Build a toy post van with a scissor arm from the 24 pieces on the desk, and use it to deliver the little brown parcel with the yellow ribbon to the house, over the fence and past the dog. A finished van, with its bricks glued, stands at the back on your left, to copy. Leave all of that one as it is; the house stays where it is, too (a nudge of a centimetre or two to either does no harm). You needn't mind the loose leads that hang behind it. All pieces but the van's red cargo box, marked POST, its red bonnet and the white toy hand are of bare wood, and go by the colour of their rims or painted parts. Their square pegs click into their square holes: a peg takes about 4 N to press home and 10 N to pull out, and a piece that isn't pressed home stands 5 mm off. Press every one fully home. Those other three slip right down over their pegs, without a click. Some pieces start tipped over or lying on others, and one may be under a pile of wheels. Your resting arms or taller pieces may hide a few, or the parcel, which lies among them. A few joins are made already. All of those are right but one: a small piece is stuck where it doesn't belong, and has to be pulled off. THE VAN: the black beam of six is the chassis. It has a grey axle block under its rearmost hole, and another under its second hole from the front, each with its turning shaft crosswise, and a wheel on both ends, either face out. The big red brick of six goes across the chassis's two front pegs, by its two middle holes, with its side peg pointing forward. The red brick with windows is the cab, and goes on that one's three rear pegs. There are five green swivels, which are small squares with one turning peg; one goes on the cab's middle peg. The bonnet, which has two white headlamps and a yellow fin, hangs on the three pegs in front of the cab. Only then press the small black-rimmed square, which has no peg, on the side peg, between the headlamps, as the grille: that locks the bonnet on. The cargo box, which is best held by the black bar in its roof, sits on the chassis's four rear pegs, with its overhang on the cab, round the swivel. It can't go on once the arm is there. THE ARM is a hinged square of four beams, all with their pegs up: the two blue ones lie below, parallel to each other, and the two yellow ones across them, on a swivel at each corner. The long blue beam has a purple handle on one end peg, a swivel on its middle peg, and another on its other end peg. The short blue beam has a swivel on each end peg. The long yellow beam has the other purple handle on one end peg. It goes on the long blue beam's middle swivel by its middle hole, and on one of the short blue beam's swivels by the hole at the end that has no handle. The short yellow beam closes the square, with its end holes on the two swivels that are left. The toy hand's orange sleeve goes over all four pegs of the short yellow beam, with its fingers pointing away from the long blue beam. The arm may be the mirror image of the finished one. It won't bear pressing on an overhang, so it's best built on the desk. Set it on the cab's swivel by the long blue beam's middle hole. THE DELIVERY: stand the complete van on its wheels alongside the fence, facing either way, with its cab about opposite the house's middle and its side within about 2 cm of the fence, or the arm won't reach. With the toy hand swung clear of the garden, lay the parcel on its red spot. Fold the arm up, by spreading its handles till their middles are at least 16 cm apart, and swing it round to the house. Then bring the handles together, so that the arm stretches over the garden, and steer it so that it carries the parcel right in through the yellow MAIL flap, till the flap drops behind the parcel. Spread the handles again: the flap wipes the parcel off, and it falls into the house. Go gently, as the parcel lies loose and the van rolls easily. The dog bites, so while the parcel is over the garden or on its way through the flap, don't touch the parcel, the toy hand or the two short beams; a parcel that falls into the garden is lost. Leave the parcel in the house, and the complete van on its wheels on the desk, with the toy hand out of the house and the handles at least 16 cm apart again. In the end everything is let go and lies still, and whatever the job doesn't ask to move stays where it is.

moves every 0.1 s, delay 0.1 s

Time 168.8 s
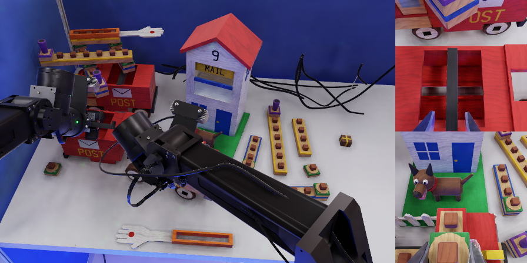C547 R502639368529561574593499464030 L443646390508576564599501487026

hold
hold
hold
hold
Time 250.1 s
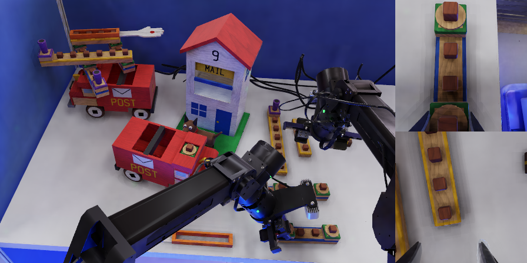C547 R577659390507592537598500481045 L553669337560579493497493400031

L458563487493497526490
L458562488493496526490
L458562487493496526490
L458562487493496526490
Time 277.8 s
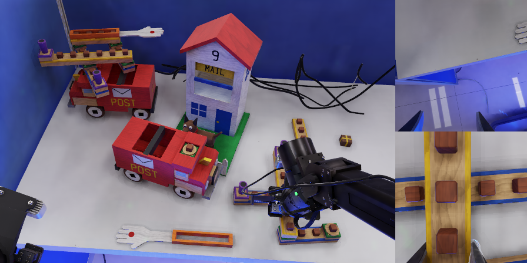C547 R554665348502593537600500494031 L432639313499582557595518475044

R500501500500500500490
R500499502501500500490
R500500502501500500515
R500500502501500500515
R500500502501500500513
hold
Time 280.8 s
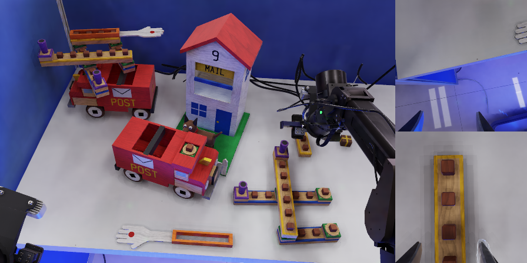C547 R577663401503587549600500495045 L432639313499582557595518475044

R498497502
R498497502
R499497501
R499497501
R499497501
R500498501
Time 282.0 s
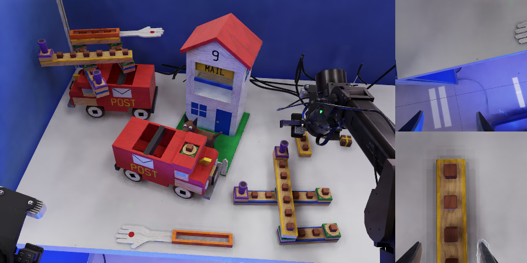C547 R577662402502587550600500495045 L432639313499582557595518475044

R499523513
R500528513
R500522511
R500515508
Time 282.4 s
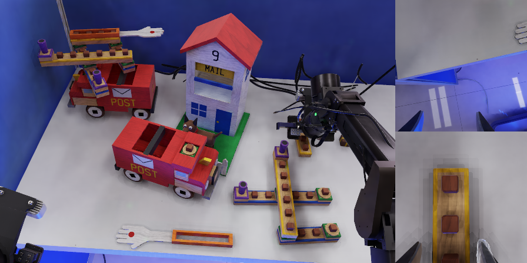C547 R576670407502587550600500496045 L432639313499582557595518475044

R500507504500500500460
R500505500500500500460
R500503499500500500469
R500502500500500500470
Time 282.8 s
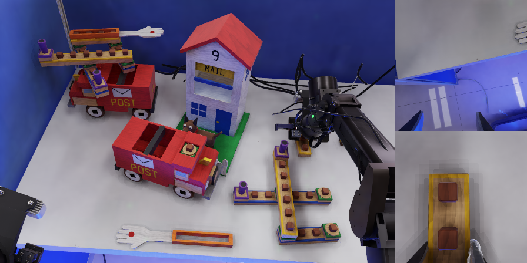C547 R576672409502586550600500496031 L432639313499582557595518475044

R500502500499500500471
R500503499499500500471
R500503499
R500502499
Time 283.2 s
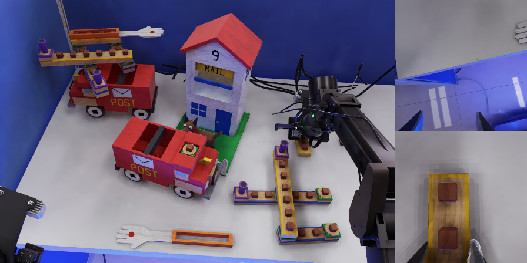C547 R576672409502586550600500496031 L432639313499582557595518475044

R500502499
R500502499
R500502499
R500502499
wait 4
R500493499
R500484499
R497471492
R493460488
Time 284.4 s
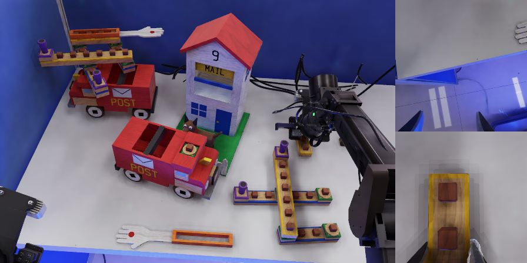C547 R576671407502588548600500496031 L432639313499582557595518475044

R487455469503501500490
R482454454504501500490
R483464445505502500490
R487474443506502500490
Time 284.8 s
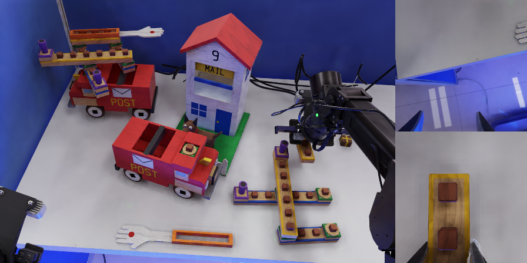C547 R571659391501589545600500497031 L432639313499582557595518475044

R492486439505502499490
R494492439505502499490
R496499440506502500490
R498504440505502500490
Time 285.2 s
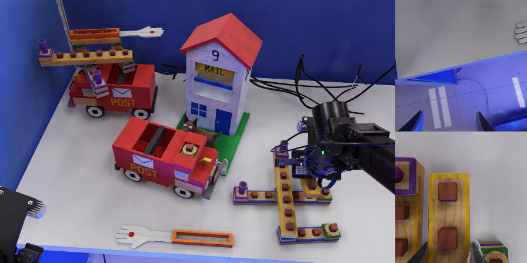C547 R567657364502589545600500497031 L432639313499582557595518475044

R501508447505502500490
R501509455505502500490
R501509475505502500490
R501507491505502500490
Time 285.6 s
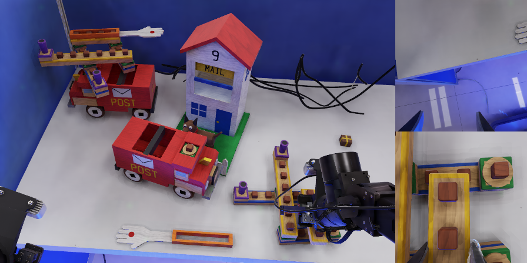C547 R567663342502589546600500496031 L432639313499582557595518475044

R501501502505502500490
R501496505504501500490
R501494506504501500490
R501494505503501500490
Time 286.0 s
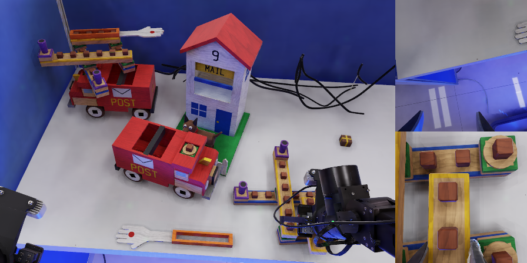C547 R567665340502588547600500495031 L432639313499582557595518475044

R501494505503501500490
R501494505503501500490
R501495504503501500490
R501497503
R501498502
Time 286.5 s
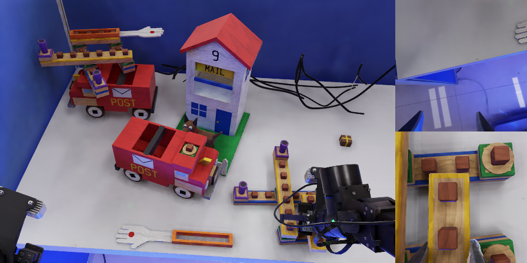C547 R567664341502587549600500494031 L432639313499582557595518475044

hold
hold
R502494502502500499490
R505488504504501499490
R513486510506501499490
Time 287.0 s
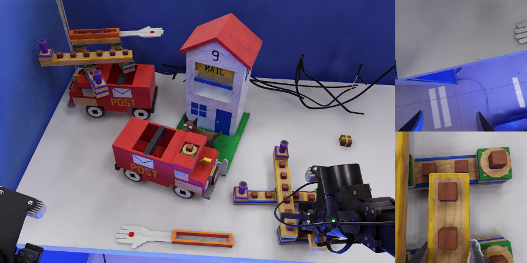C547 R567663342503586551600500494031 L432639313499582557595518475044

R521488515506501499490
R522493517504500500490
R520497518
R512502512
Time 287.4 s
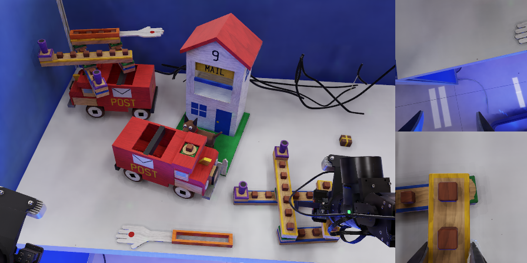C547 R575659347506583556600500490031 L432639313499582557595518475044

R507504507
R501503503
R499502502
R498500502
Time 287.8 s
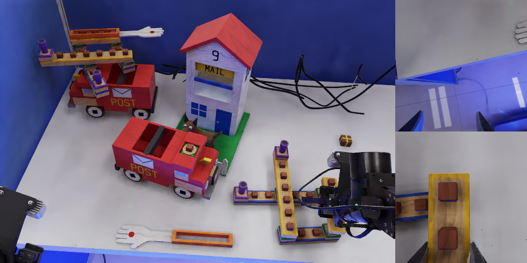C547 R578660349505583556600500491031 L432639313499582557595518475044

R498501502
R499501501
hold
hold
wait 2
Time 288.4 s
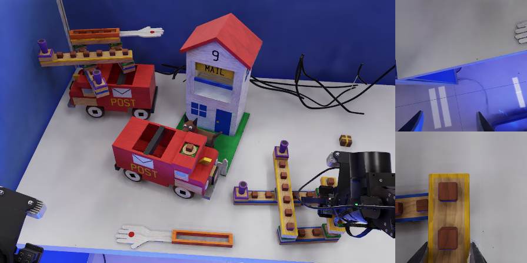C547 R578660349504583556600500492031 L432639313499582557595518475044

hold
R499502500
R499504501500499499490
R500505501
R500506500
R500505499
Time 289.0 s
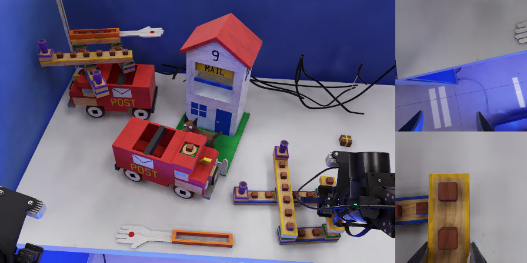C547 R578660350504582557600500493031 L432639313499582557595518475044

R500505497
R500505495
R500505493
R500506491
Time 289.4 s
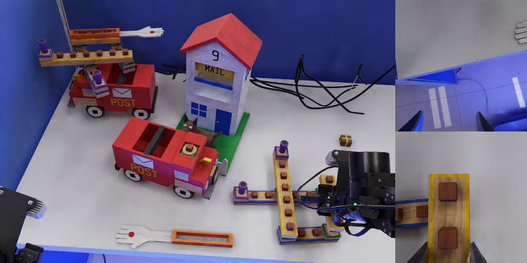C547 R578660351504582558600500493031 L432639313499582557595518475044

R500506490
R500506491497500500490
R500506492497500500490
R499506493497500500490
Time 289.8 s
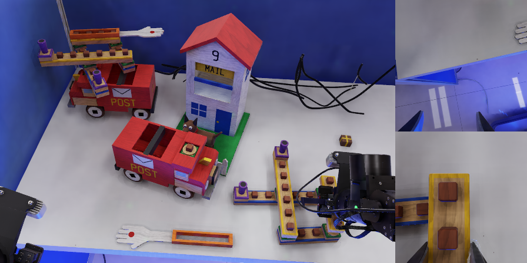C547 R578660350504581558600500493031 L432639313499582557595518475044

R499506493497500500490
R500506493497500500490
R500506494
R500505495
R500503496
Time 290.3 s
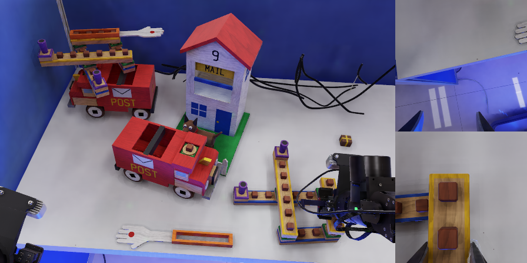C547 R578661349504582557600500493031 L432639313499582557595518475044

R500503497
R500503497
R500503497
R500502496
R500502495
R500502495
R500502497
R500502498
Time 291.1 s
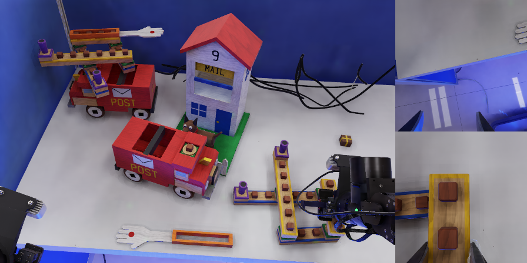C547 R578661348504582557600500493031 L432639313499582557595518475044

R500502498
R500502498
R500502498
R500502498
R500502498
R500502498
R500503498497501500490
R500504498496501500490
R500505498495500500490
R500505498495500500490
R500505499495500500490
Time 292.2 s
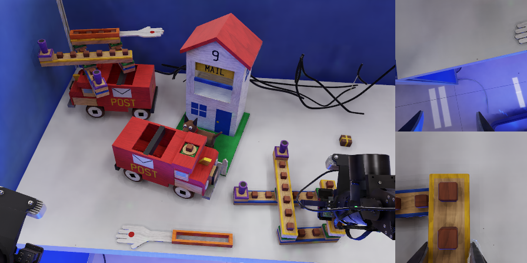C547 R578661348504584554600499493031 L432639313499582557595518475044

R500505499494500501490
R500505499496500501490
R500504499
R500503499
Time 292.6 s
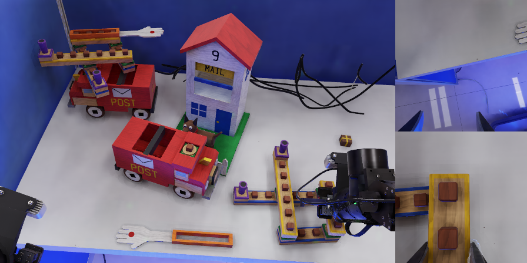C547 R578662349504586551600499493031 L432639313499582557595518475044

R500503499
R499504499
R499503499
R500503499
R500504499
R500500499
R500495499
R500490499
R500484501
R500478505503500500490
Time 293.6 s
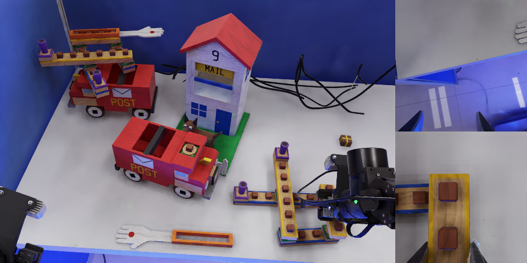C547 R578662346504589546600499493031 L432639313499582557595518475044

R500473509506500500490
R500478511506500500490
R500484512506500500490
R500488512506500500490
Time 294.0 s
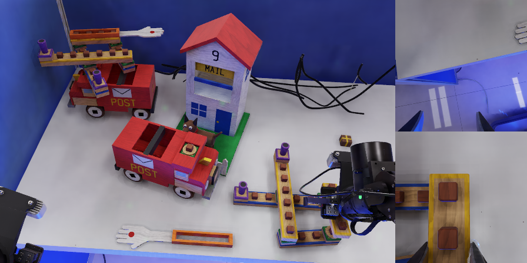C547 R578658345504589545600499493031 L432639313499582557595518475044

R500488512506500500490
R501488512507500500490
R501488512506500500490
R500490511506500500490
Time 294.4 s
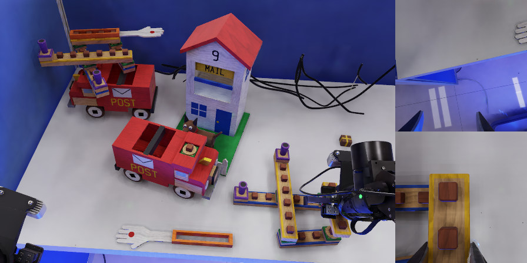C547 R578657346504589546600499493031 L432639313499582557595518475044

R500493507504500500490
R500496503
hold
hold
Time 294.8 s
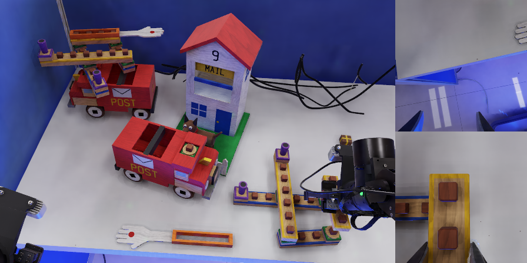C547 R578655348504587549600499493031 L432639313499582557595518475044

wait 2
R494500497
R487501493502500500490
R480505487
R477508485502501500490
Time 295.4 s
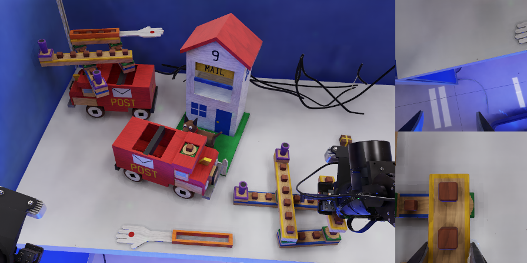C547 R574655346503586551600500494031 L432639313499582557595518475044

R481508488
R486506491
R494503495
R499502498
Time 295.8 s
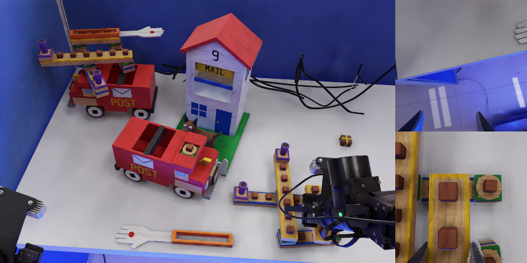C547 R567657342502585552600501495031 L432639313499582557595518475044

R502502499
R501502499
R501502499
R501502499
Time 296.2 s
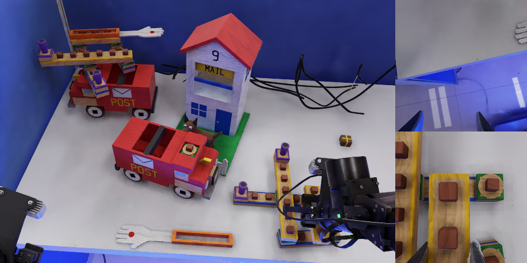C547 R567657342503585553600501494031 L432639313499582557595518475044

R501502499
R501502499
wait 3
R507501503
R514501507499499500490
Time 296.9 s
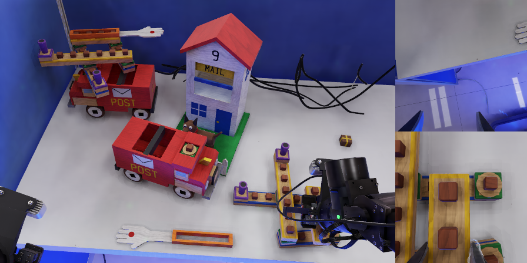C547 R567658342503585552600500493031 L432639313499582557595518475044

R533500514498497500490
R546498519499494500490
R555500518500493500490
R556501515500491500490
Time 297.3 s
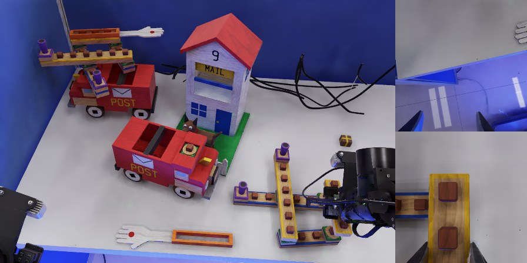C547 R582658347503586551600500494031 L432639313499582557595518475044

R543507510501492500490
R530512506501493500490
R511520504501494501490
R502525503502496501490
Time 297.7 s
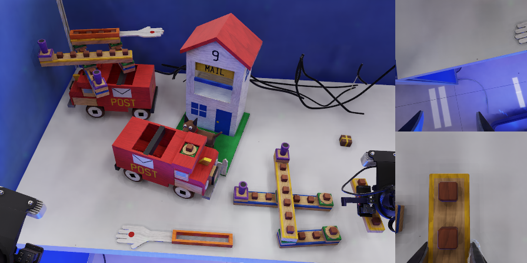C547 R598662350501586551600500499031 L432639313499582557595518475044

R498522503502498501490
R498517503
R499509504
R498508502
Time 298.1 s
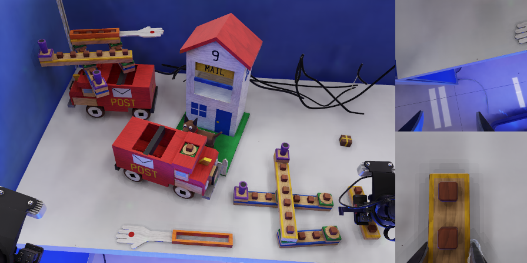C547 R599670351500586552600500500031 L432639313499582557595518475044

R498505501
R498505501
R498502501
R498501501
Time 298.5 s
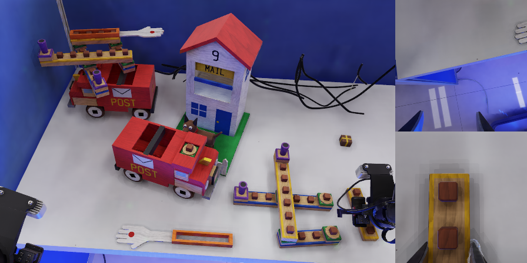C547 R599672351500585552600500500031 L432639313499582557595518475044

R498502500
R498502500
R498502500
R497501500
R497501500
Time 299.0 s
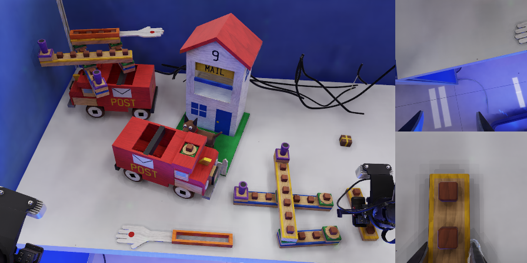C547 R599672351500585553600500500031 L432639313499582557595518475044

R498501500
R498493500
R498484500
R491471494501498500490
R486460489502498499490
R476463478504497500490
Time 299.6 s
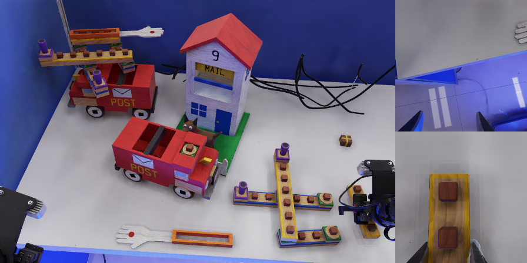C547 R597666350499584554600500502031 L432639313499582557595518475044

R470472467503496500490
R475484472502497500490
R484492482502499500490
R494498491
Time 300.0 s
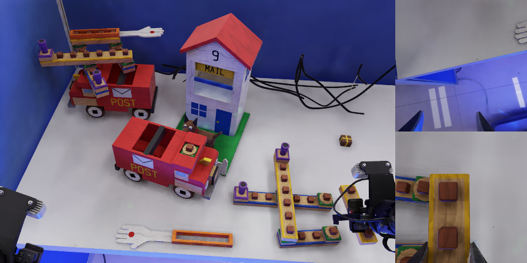C547 R587656341496582557600500508031 L432639313499582557595518475044

R499497497
R502496500
R502497500
R502497500
R502497500
R501498500
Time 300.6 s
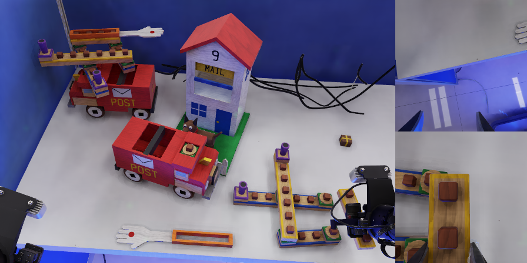C547 R586656339496581558600500507031 L432639313499582557595518475044

hold
hold
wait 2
R495500504
R490500508
